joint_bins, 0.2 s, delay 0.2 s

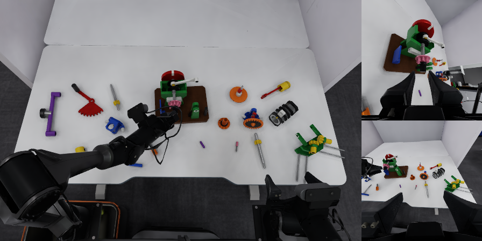R joints -4 -1 -28 8 67 -7, 100 -284 231, 83 8 -55, 8 -100 -3, 100. L joints -43 98 -36 -18 -26 -46, 318 31 125, 69 -49 -53, 5 -70 72, 31. Camera -1 3 849, 39 -1 -92, 1 -100 2

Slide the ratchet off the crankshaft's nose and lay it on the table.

128 128 128 128 128 128 255 129 131 125 130 128 127 79
